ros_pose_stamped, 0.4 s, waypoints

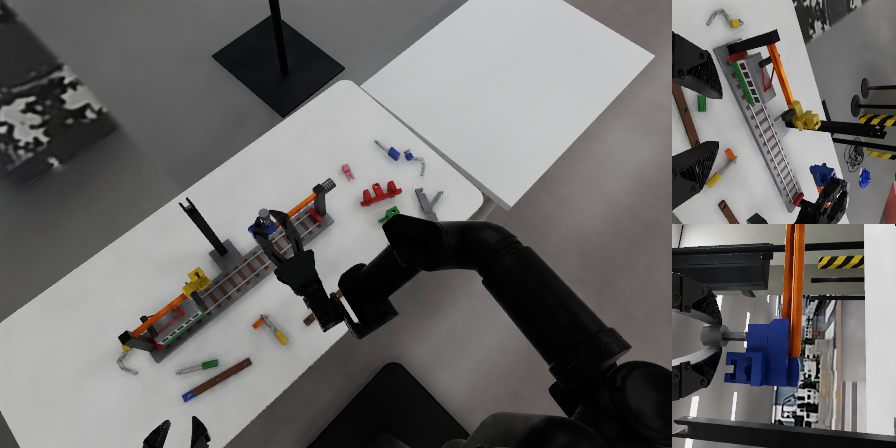R 612 -135 218, 98 -20 3, 20 98 -1, 21. L 394 227 270, 67 -49 -56, -59 -81 1, 38. Camera 242 6 1053, 28 -27 -92, -69 -72 0
right_pose: {position: {x: 0.6120, y: -0.1348, z: 0.2185}, orientation: {x: 0.069, y: 0.694, z: -0.077, w: 0.713}}
right_gripper: {position: 0.0213}
left_pose: {position: {x: 0.3942, y: 0.2274, z: 0.2698}, orientation: {x: 0.841, y: -0.272, z: 0.444, w: 0.146}}
left_gripper: {position: 0.0380}

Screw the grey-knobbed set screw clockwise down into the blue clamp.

right_pose: {position: {x: 0.6133, y: -0.1334, z: 0.2185}, orientation: {x: 0.172, y: 0.673, z: -0.181, w: 0.696}}
right_gripper: {position: 0.0000}
left_pose: {position: {x: 0.3935, y: 0.2267, z: 0.2708}, orientation: {x: 0.841, y: -0.271, z: 0.444, w: 0.146}}
left_gripper: {position: 0.0382}
